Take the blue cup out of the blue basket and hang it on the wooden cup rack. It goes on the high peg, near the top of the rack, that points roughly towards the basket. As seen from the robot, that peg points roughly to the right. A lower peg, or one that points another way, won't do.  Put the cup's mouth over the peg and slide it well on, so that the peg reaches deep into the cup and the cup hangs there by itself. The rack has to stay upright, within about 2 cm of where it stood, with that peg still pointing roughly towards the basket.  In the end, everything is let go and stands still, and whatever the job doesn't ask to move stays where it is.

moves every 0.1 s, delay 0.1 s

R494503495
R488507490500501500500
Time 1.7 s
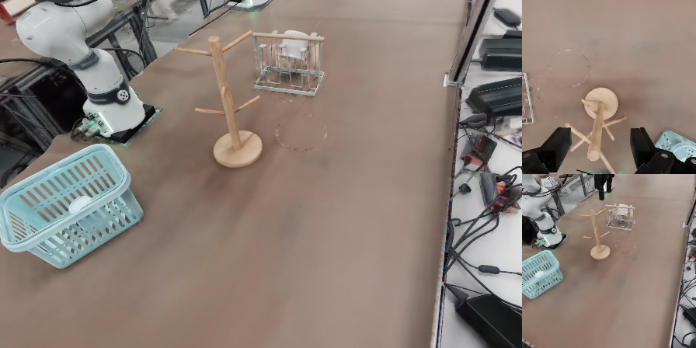C548 R488556400490600502460498408064e387497449

R478512482501502501500
R470516475
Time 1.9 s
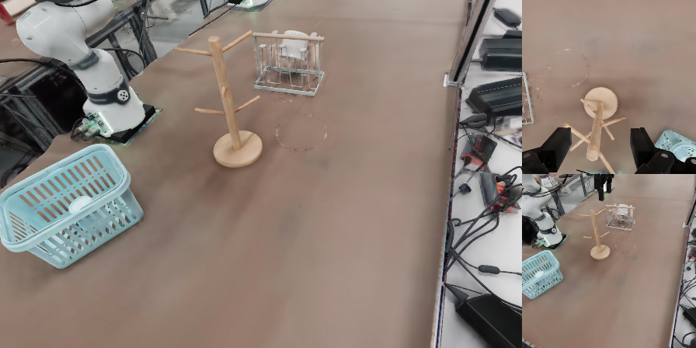C548 R486557398489599502459498409064e386497448

R464518472500502500500
R461519472
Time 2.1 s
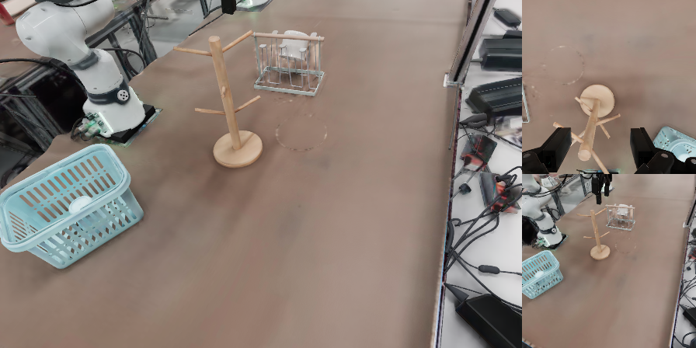C548 R482560394488599503458498409064e385497448

R459519475500502499500
R458518477
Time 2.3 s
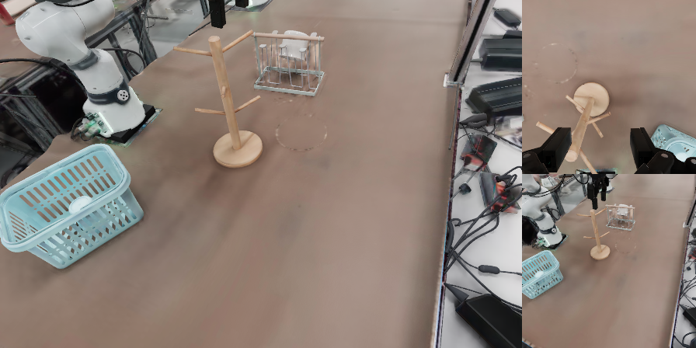C548 R477563389488599504457498410064e383496448

R457518479500502499500
R457519480
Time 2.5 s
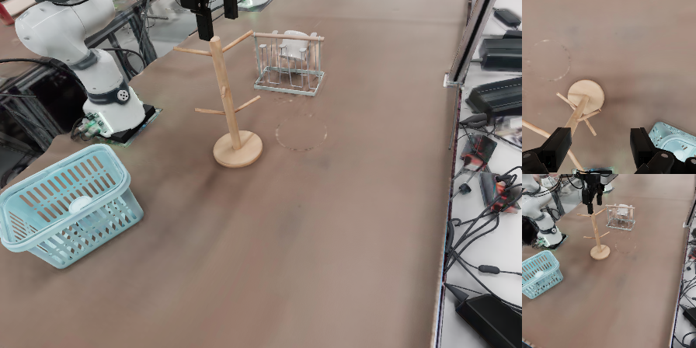C548 R472566386487599505455499411064e381496449

R456519481
R456519482499501499500
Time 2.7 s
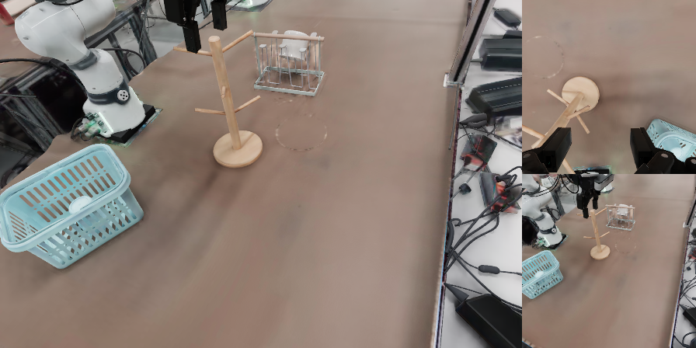C548 R466569383487599506454499411064e378495449

R455519482
R455519482498501499500
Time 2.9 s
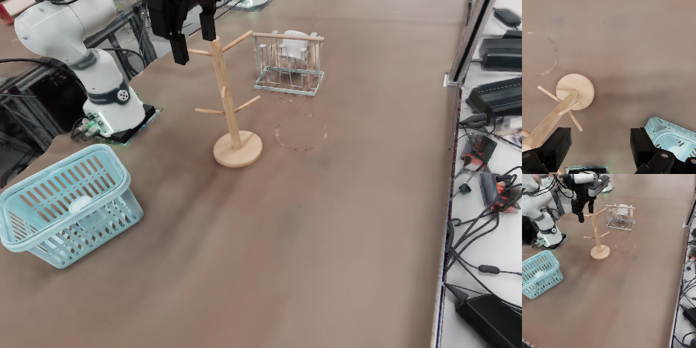C548 R460571380487599506453500412064e375495450

R455519483498501499500
R454519484499501499500
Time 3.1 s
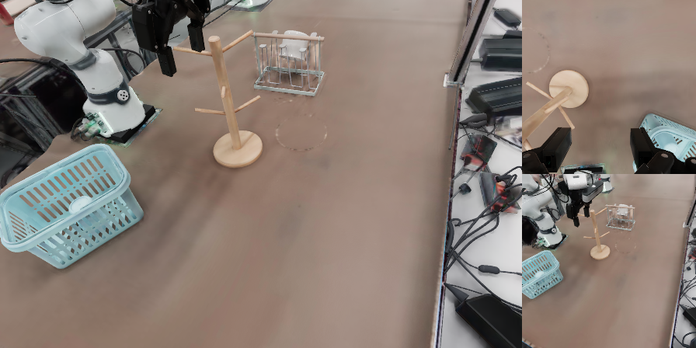C548 R455574377487599507452500412064e373495451

R454519486499502500500
R454519486499502500500
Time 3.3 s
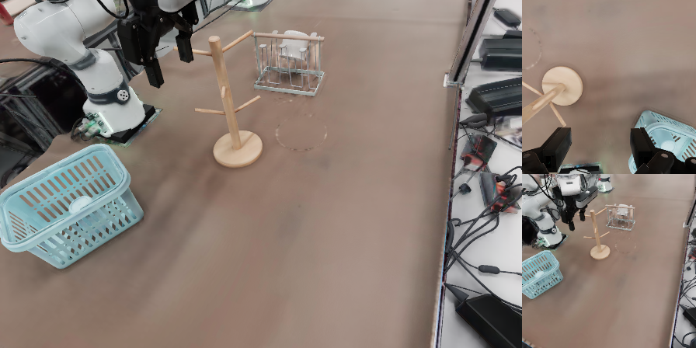C548 R448577375487599508450500413064e371494452

R454519487499502500500
R454519487499502500500
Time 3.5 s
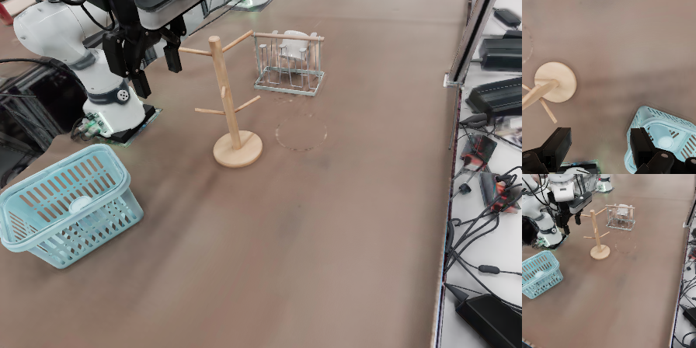C548 R442581372486599509449500414064e369494452

R454519488499502500500
R454518489498502500500
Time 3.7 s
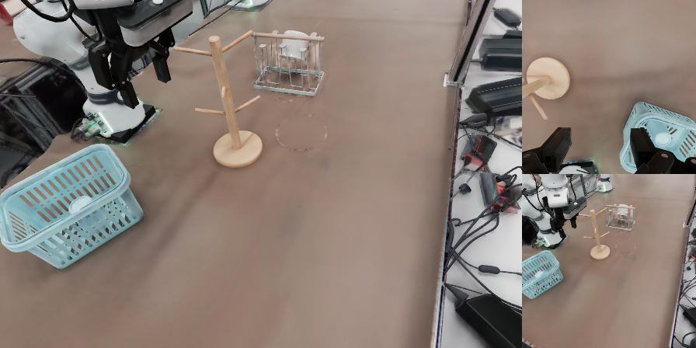C548 R436584370485598510447500415064e368494453

R454518490498502500500
R454518491498502499500
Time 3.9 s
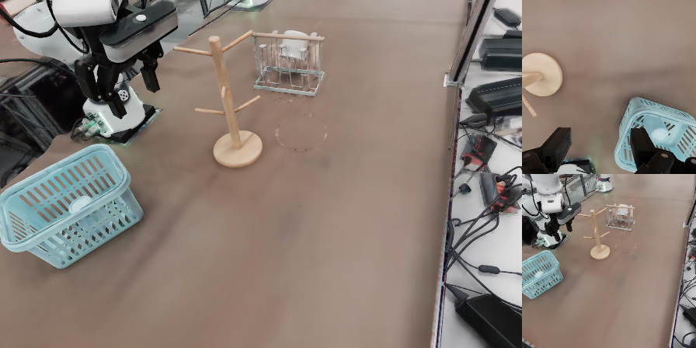C548 R430587369485598510445500416064e366494454

R454518492499502499500
R453518493499502499500
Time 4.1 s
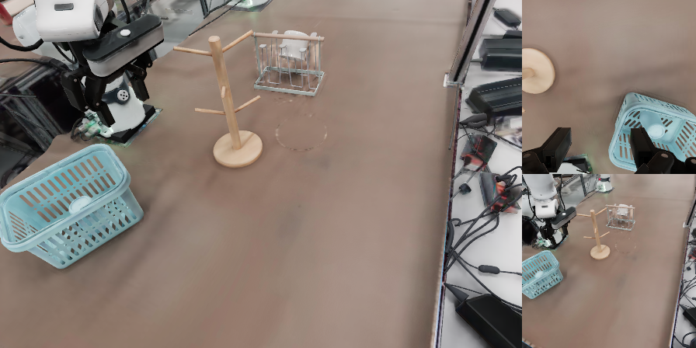C548 R424590367485598511444500417063e364494454

R453518493498502500500
R454518493498502500500
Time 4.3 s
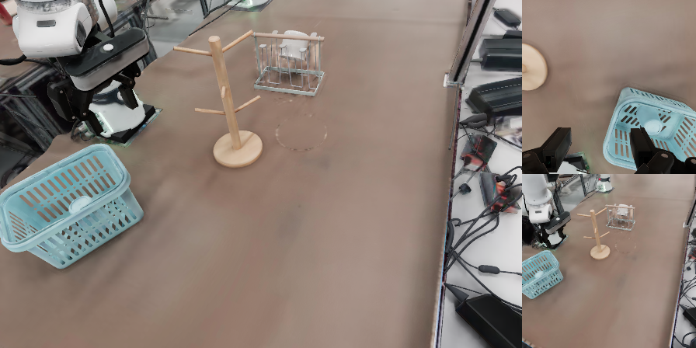C548 R417593366484598512442501418063e363494455

R454517494
R454517494498501499500
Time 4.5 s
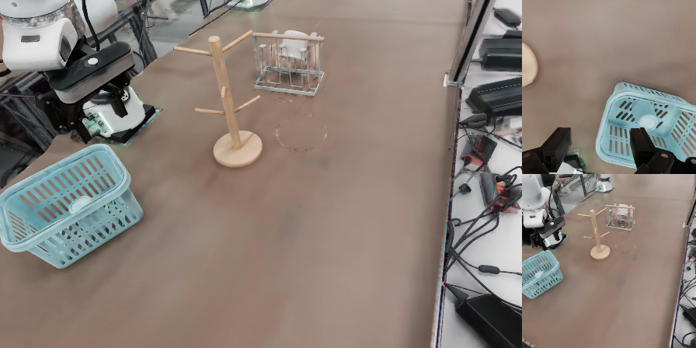C548 R409596364484598512441500420063e361494456

R454517494499501499500
R454518494499501500500
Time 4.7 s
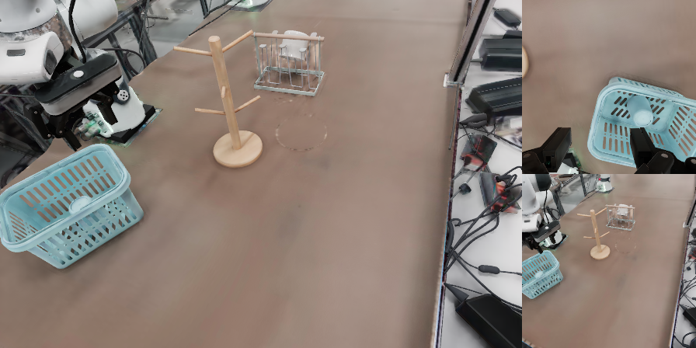C548 R404599364484598513440501420063e360494456

R455519494499502500500
R456520494498502500500
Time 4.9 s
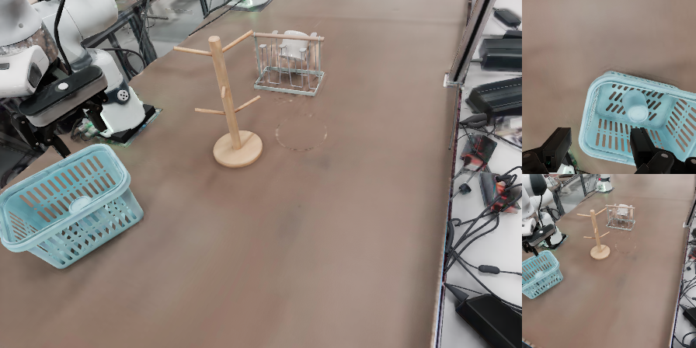C548 R397602363483598514438501421063e359494456

R458522494499503500500
R459524494499503500500
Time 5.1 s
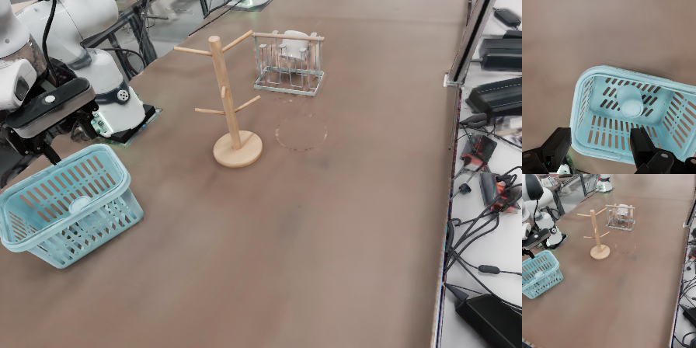C548 R391605362483598515437501423063e359494456

R462528494
R464531493
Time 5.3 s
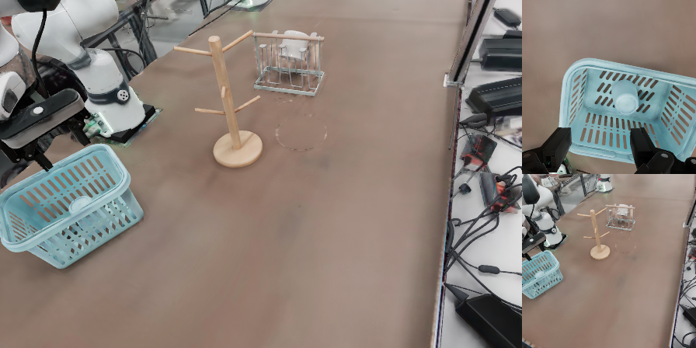C548 R385609361484598515435501424063e358494455

R467536493
R470539493
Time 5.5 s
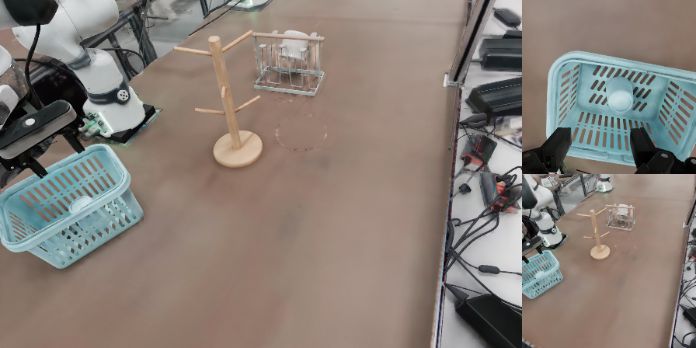C548 R381613361484598515435501424063e358494455

R476540494
R481538494
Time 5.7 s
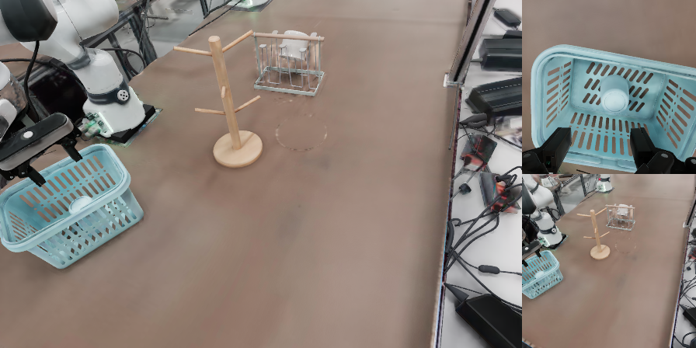C548 R377620360484598515434501424063e359494452

R486533495
R490522495
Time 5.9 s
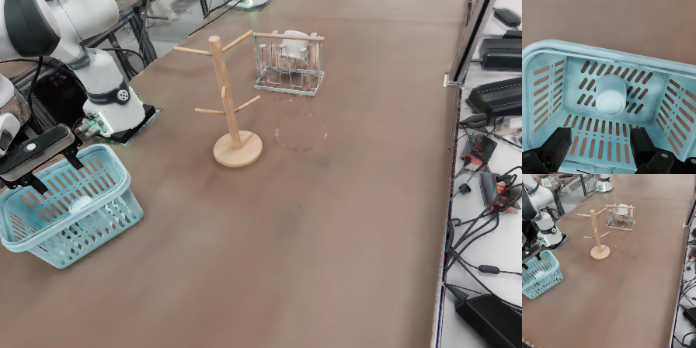C548 R376624360484598515435501424063e361494450

R492517496
R494514496
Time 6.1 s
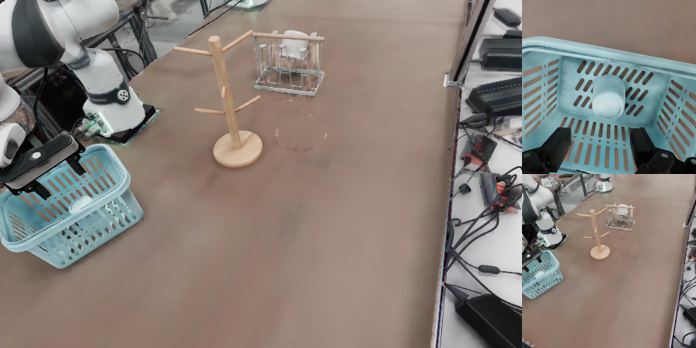C548 R375627360484597515435501424063e362495448

R495513496
R495513497
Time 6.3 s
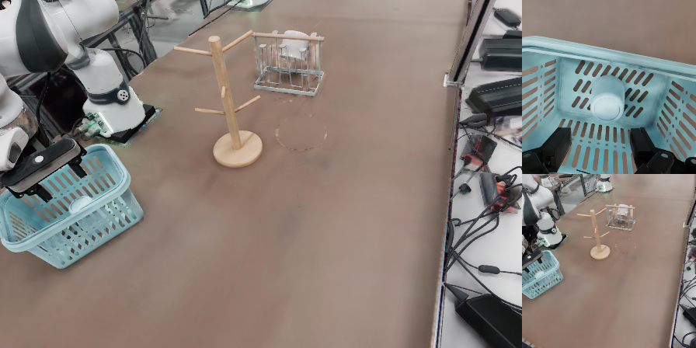C548 R375629360483597515435501424063e363495447

R495512497
R495512497
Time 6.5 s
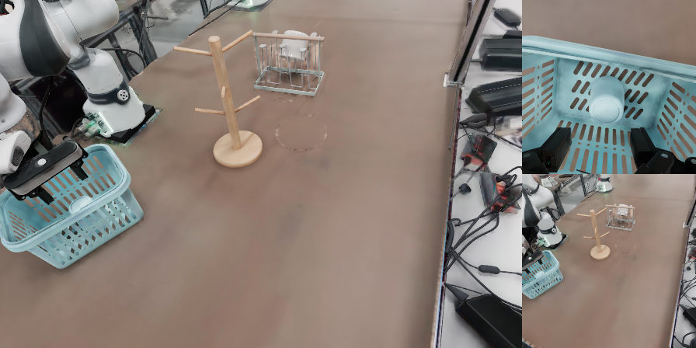C548 R375631359483597515435500424063e363495446

R496511497
R496511498
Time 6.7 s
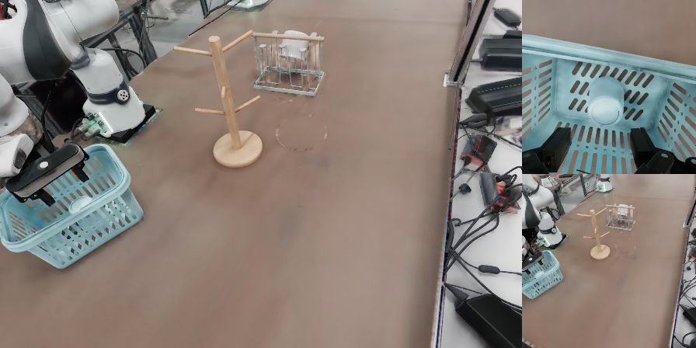C548 R374632359483597515435500424063e364495445

R497508498
R497505498
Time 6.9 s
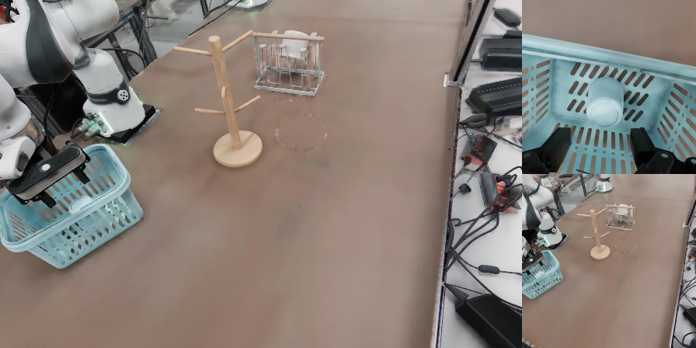C548 R374634359483597515435500424063e364495444

R498502498
R498501498
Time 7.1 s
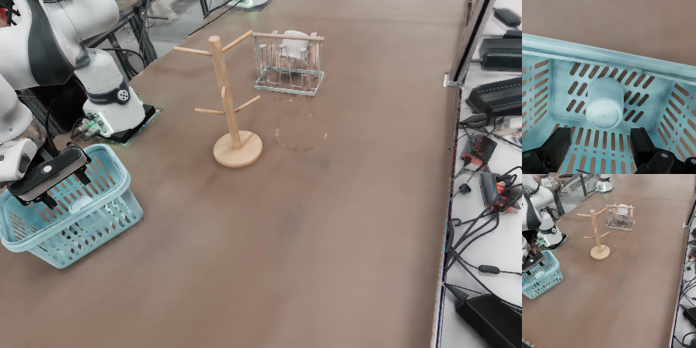C548 R374634359483597515435500424063e365495444

R498500499
hold
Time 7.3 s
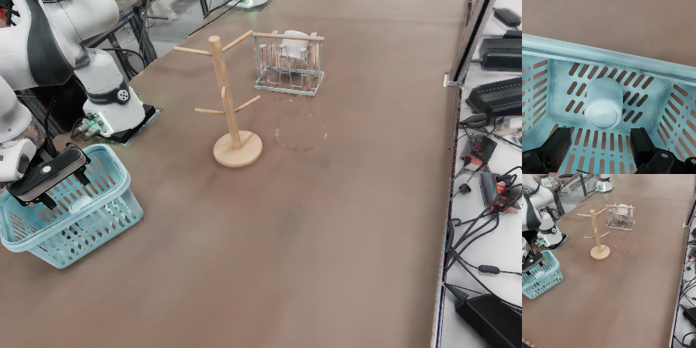C548 R374634359483597514435500424063e365495444

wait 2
R499507500
R499514501
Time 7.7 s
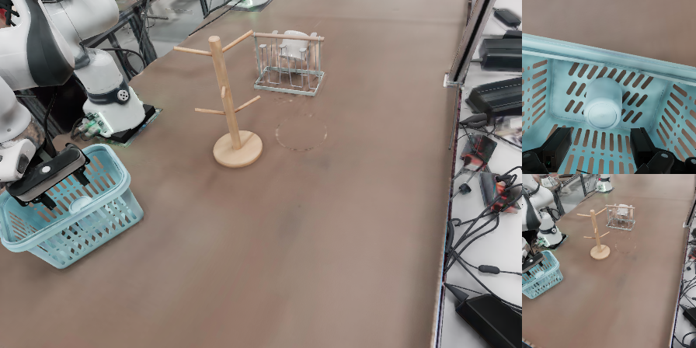C548 R374635359483598514436500423063e365495444

R499524503
R500529503
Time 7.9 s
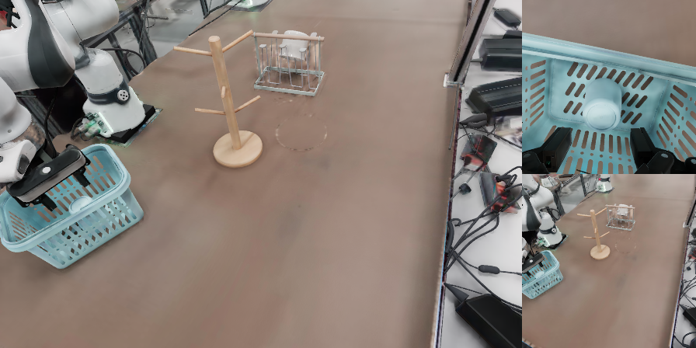C548 R373638359483598513436499423063e365496442

R500527502
R500524501
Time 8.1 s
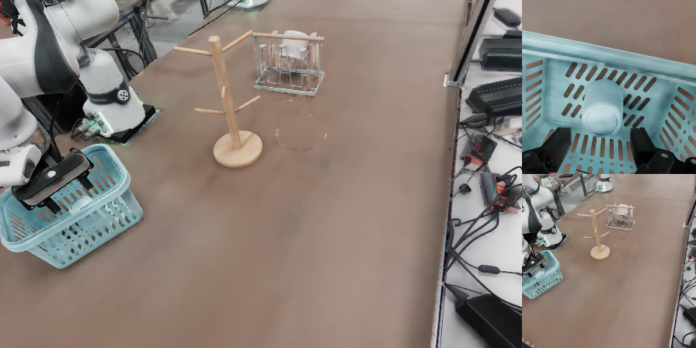C548 R373641360483598513436500423063e367496441

R500520499
R501516499
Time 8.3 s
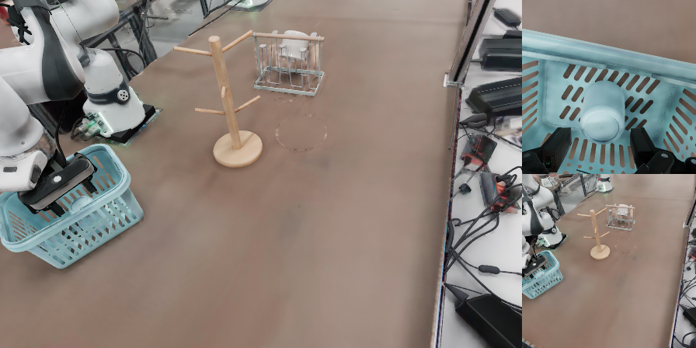C548 R373644360483598514436500423063e368497438

R501514499
R501510499
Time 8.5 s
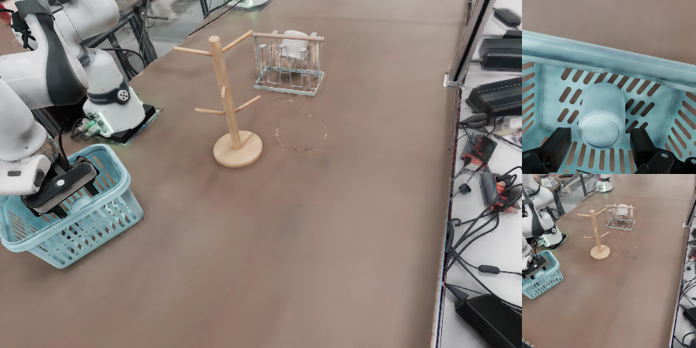C548 R373646360483598514436500423063e369497437

R501509499
R501509499
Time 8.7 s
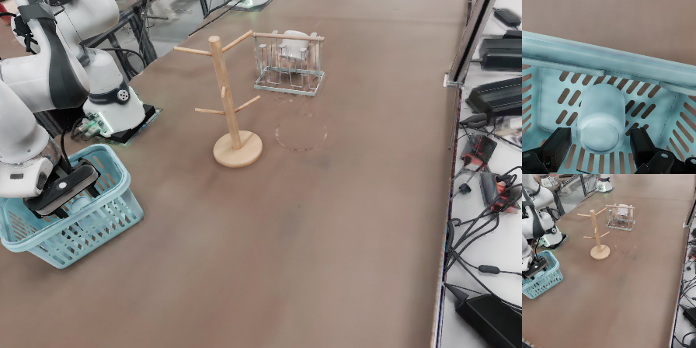C548 R373648360483598514436500423063e370497436

R502510499
R502510500
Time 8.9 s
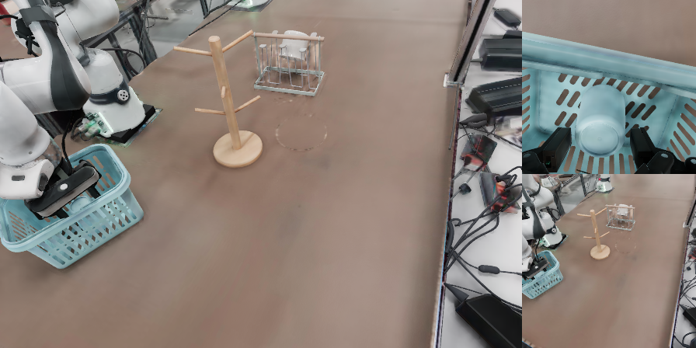C548 R373649360483598514436500423063e371498435

R502507500
R502505500
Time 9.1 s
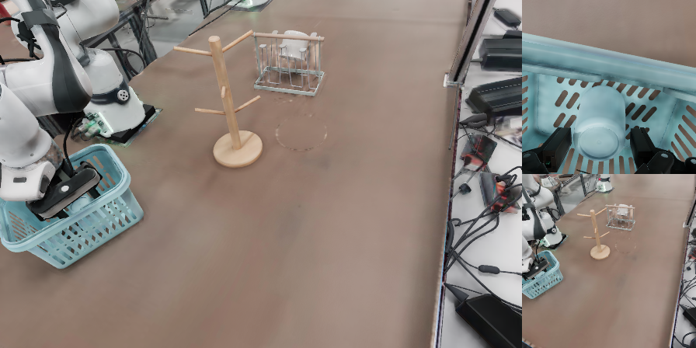C548 R373650360483598514436500423063e371498434

R502502500500501500460
R502501500500501500460
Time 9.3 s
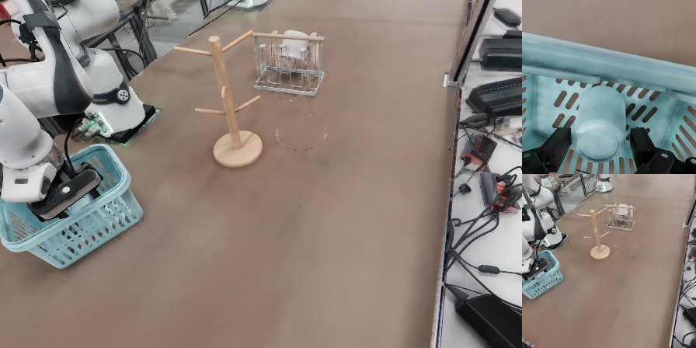C548 R373650360483598514436499423062e372498434

R503501500500501500460
R503501500500501500460
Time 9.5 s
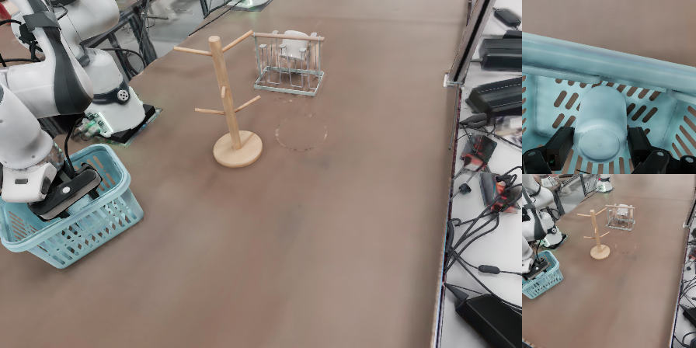C548 R373650360483598514436499423058e372498433

R503501500500501500460
R503501500500501500460
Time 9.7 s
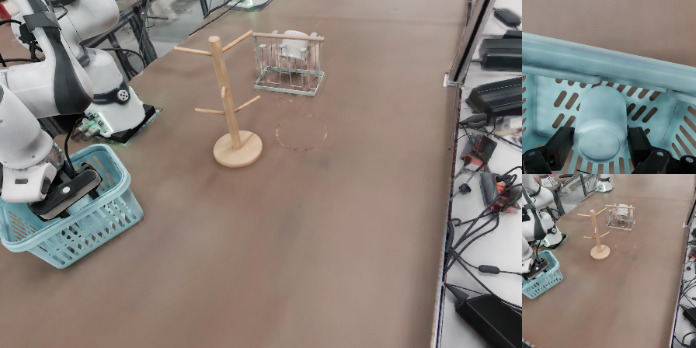C548 R373650360483598514436499423058e372498433

R503501500
R503501500
R503501500
R503501500
R502501500
R502501500
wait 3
R501487499
